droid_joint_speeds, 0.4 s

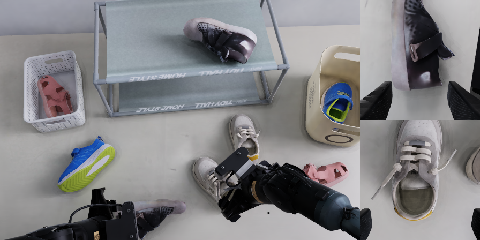R joints 46 79 -34 2 34 1, 181 -131 101, 19 17 -97, 65 -76 -1, 100. L joints -72 54 -23 17 42 4, 104 146 112, 28 -27 -92, -96 -14 -25, 60. Camera 9 8 855, 43 0 -90, 0 -100 0

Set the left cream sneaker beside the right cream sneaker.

[0.01, 0.02, 0.01, 0.00, -0.03, 0.01, 0.00, 0.01, 0.00, 0.00, 0.00, 0.00, 0.01, 0.39]
